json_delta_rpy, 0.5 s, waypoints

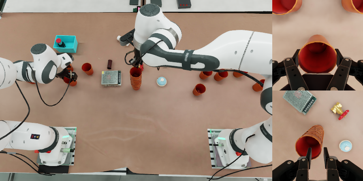R 375 29 282, -5 12 -99, 67 -73 -12, 27. L 368 478 89, 0 0 -100, -12 -99 0, 69. Camera -39 29 1061, 32 2 -95, 1 -100 -1

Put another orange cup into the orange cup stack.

{"right": {"position": {"x": -21.8, "y": -144.5, "z": -12.3}, "rotation": {"roll": -2.9, "pitch": -0.7, "yaw": -5.3}, "grip": 1.00}, "left": {"position": {"x": -10.8, "y": -131.7, "z": 126.1}, "rotation": {"roll": -2.4, "pitch": -5.4, "yaw": -16.7}, "grip": 0.32}}
